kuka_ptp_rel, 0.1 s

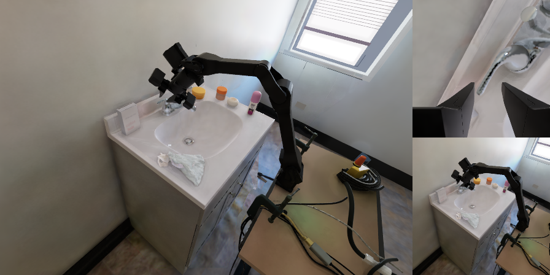R joints 11 121 108 -38 6 68, 550 85 104, 63 1 -78, -67 -50 -55, 29. Camera 70 576 519, 35 -66 -66, -80 -57 15

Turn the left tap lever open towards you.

PTP_REL {A1 0.85, A2 0.23, A3 0.08, A4 0.18, A5 0.96, A6 3.84}
GRIP(30.0)
